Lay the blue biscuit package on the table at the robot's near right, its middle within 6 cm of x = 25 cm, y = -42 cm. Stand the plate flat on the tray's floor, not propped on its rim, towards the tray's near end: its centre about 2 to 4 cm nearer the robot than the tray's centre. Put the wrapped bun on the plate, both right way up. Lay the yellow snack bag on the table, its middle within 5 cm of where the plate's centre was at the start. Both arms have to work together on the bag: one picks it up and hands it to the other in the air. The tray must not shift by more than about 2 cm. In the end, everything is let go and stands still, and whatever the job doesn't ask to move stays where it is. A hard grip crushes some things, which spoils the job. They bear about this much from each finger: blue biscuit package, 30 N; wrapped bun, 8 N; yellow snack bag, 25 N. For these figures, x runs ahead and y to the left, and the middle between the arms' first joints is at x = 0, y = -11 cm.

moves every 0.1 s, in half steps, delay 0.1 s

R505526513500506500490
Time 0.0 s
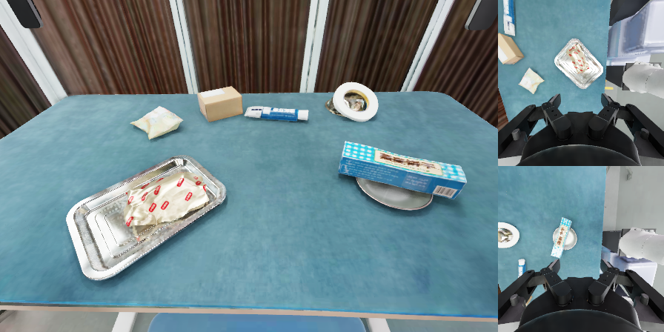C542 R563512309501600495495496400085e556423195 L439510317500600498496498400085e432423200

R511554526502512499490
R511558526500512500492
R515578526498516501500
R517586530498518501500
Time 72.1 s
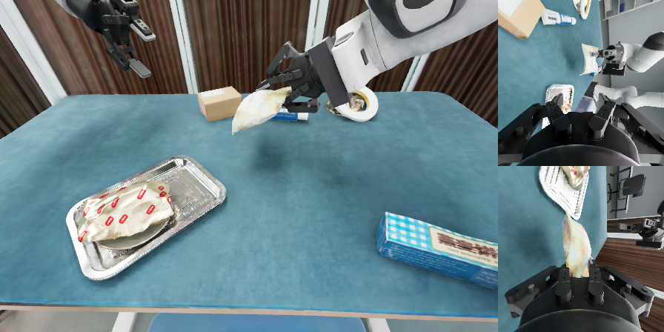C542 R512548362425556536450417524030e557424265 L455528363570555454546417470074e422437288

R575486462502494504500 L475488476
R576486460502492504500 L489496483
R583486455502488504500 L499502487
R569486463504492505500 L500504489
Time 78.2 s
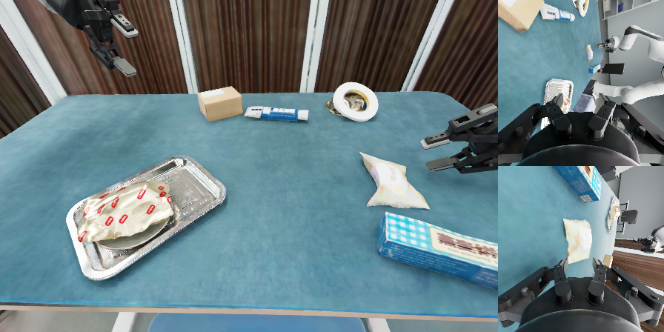C542 R589567336418554519447416509052e588436274 L450526359570554454546416470074e421435286

R528358480494494502500
R519356479494496500500
R510396476492496501500
R503438475492496501500
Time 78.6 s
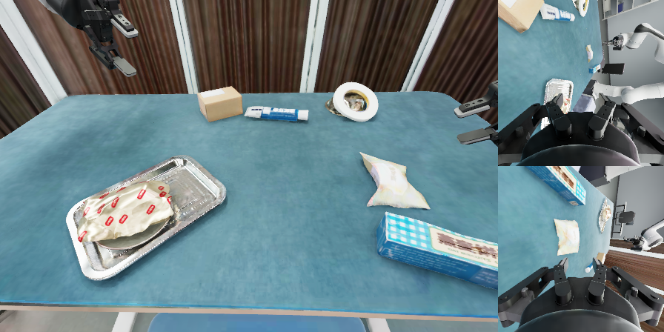C542 R595550336417553519447415508052e586431268 L450526359570554454546416470074e421435286

R496472474490496502500
R492492471491496504500
R492496471491496504500
R493496473491496504500
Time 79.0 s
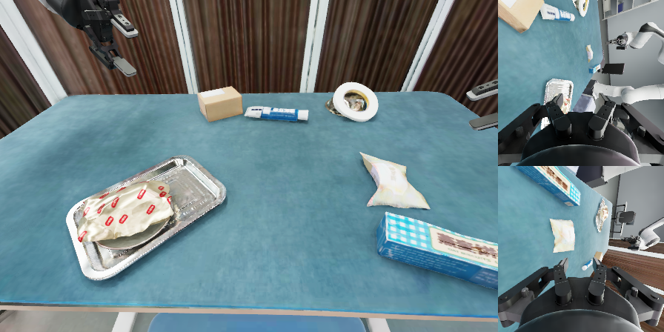C542 R595545336418554519447416508052e584428264 L450526359570554454546416470074e421435286

R495496478493498503500
R498494486
R500496494
R499496498
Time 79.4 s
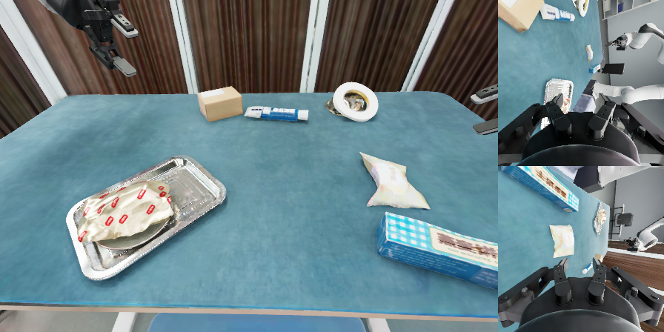C542 R595545333417553516448415510052e584428264 L450526359570554454546416470074e421435286

R498496501
R496496502
R496496502
hold
hold
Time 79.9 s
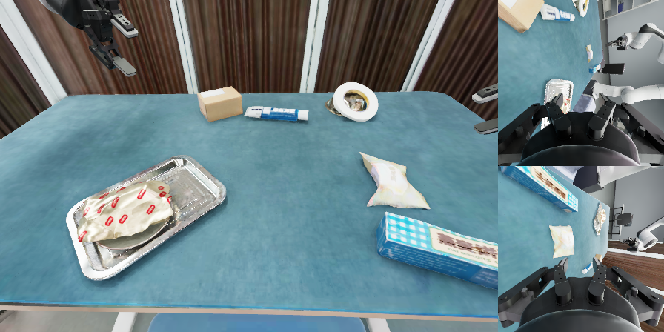C542 R595544333417553516448415510052e584428264 L450526360570554454546416470074e421435286

hold
hold
hold
hold
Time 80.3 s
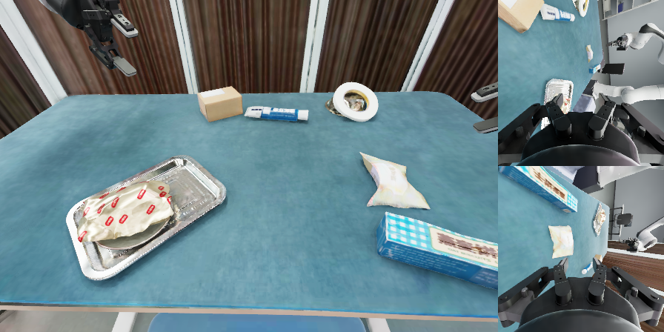C542 R594544333416553516448415510052e584428264 L450526360570554454546416470074e421435286

hold
hold
hold
hold
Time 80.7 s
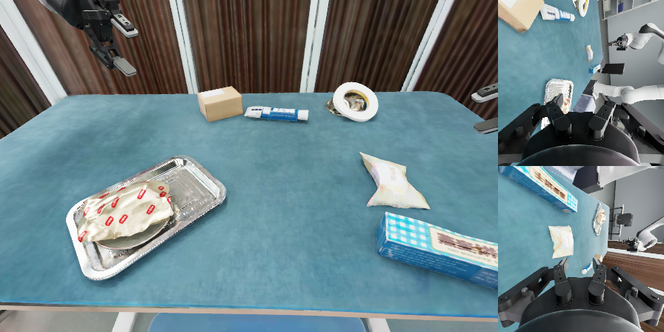C542 R594544333417553516448415510052e584428264 L450526360570554454546416470074e421435286

hold
hold
hold
hold
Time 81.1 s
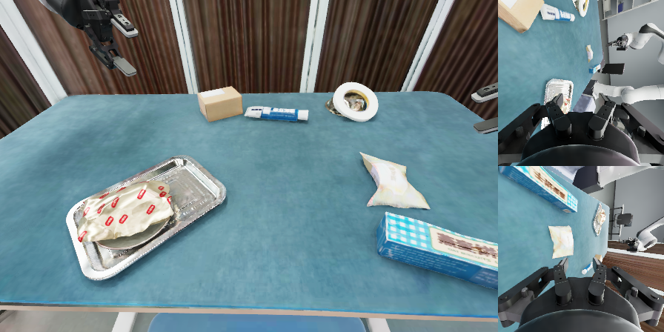C542 R594544333416553516448415510052e584428264 L450526360570554454546416470074e421435286

hold
hold
hold
hold
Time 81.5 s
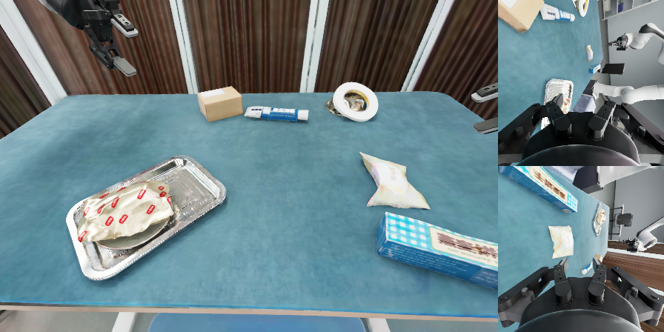C542 R594544333417553516448415510052e584428264 L450526360570554454546416470074e421435286

done
